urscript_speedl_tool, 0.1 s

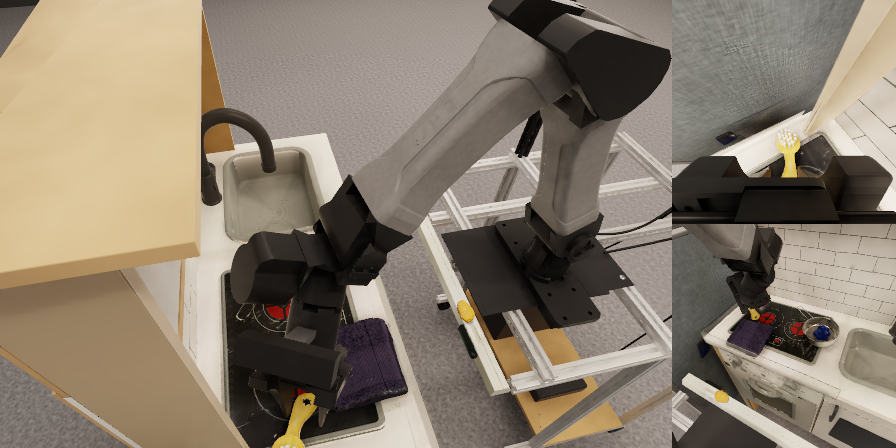R -36 519 159, -18 68 -71, -96 3 27, 40. Camera 612, 0 75 66, 100 0 0

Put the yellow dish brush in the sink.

speedl(in_tool([-0.004, 0.003, 0.017, 0.00, 0.00, 0.00]), a=5)
rq_move(117)
